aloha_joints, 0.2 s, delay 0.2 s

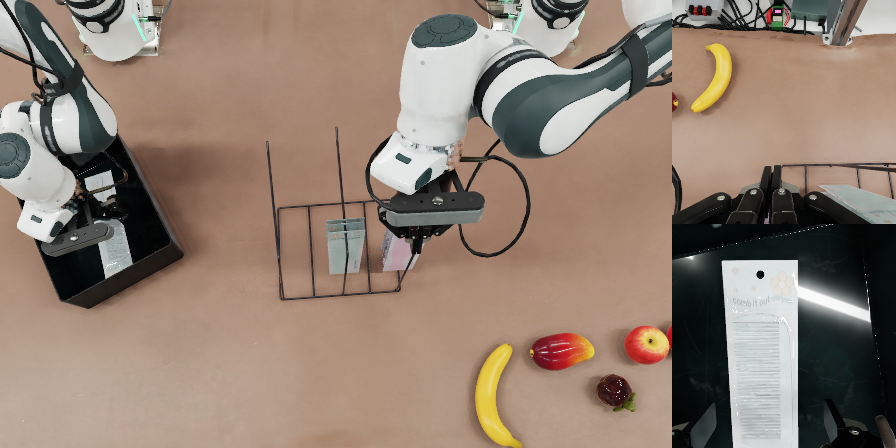R joints 3 21 1 -136 -4 157 -12, 501 -488 24, 0 -3 -100, 36 -93 2, 90. L joints 23 48 -79 -97 74 112 -75, 624 149 285, 43 1 -90, 5 -100 1, 5. Camera 864 28 1052, -34 -1 -94, 0 100 -1
[0.400, 0.836, -1.376, -1.688, 1.286, 1.950, -1.316, 0.06, 0.054, 0.364, 0.019, -2.365, -0.071, 2.736, -0.216, 1.00]

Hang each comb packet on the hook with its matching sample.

[0.398, 0.840, -1.370, -1.690, 1.286, 1.948, -1.320, 0.00, 0.025, 0.367, 0.049, -2.368, -0.031, 2.738, -0.255, 1.00]
